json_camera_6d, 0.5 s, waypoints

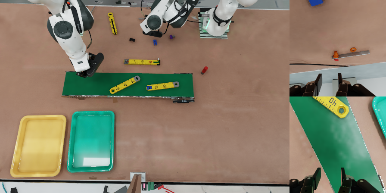R -302 -137 961, -1 31 95, -44 85 -29, 43. L 73 -521 1148, 8 -46 89, -98 -18 0, 35. Camera 1036, 1 -32 -95
{"right": {"position": [-0.302, -0.137, 0.961], "rotation": [0.900, 0.415, -0.132, -0.436, 0.854, -0.285], "gripper": 0.043}, "left": {"position": [0.073, -0.521, 1.148], "rotation": [-0.158, 0.873, 0.462, -0.984, -0.177, -0.004], "gripper": 0.035}}

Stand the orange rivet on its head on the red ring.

{"right": {"position": [-0.302, -0.135, 0.963], "rotation": [0.900, 0.416, -0.130, -0.436, 0.853, -0.286], "gripper": 0.043}, "left": {"position": [0.064, -0.530, 1.204], "rotation": [-0.095, 0.877, 0.471, -0.992, -0.122, 0.028], "gripper": 0.035}}
